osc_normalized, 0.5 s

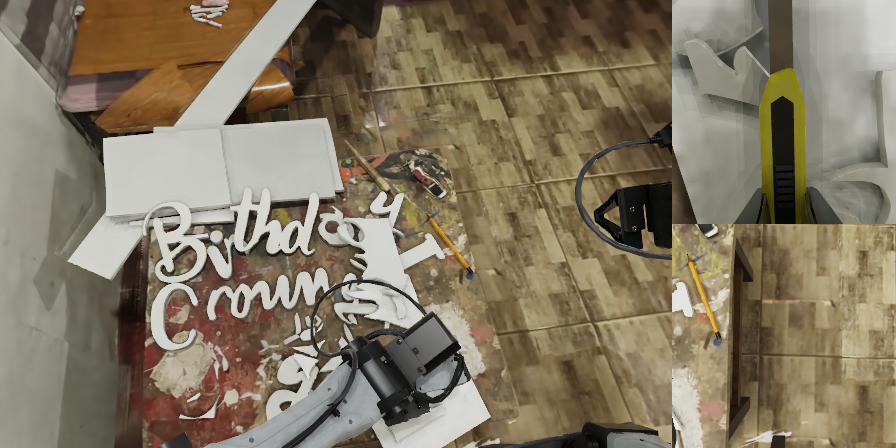R 277 -352 312, 48 1 -88, 0 -100 -1, 98. L 152 -66 47, 0 -29 -96, -99 -13 4, 15. Camera 91 54 800, 43 -7 -90, -17 -99 0

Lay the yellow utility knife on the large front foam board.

[0.000, 0.000, 0.000, 0.000, 0.000, 0.000, -1.00, 0.002, -0.001, -0.113, -0.002, -0.023, 0.017, 0.78]
